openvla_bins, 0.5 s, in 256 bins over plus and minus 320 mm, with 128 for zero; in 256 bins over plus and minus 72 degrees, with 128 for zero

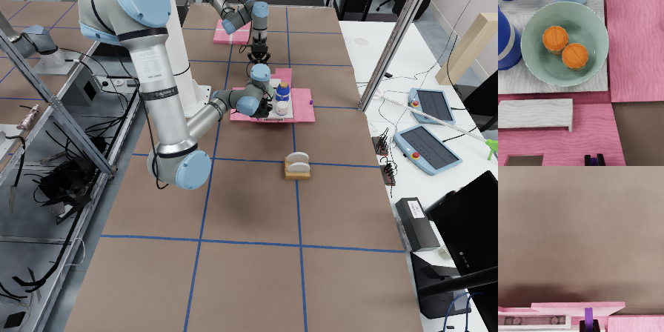R 45 -249 1258, 0 34 94, -100 -2 1, 9. L 55 -569 1476, -1 66 75, -100 -3 1, 9. Camera 1004, 0 -56 -83

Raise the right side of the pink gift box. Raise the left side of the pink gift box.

129 111 137 113 128 128 1 127 143 116 135 128 128 0
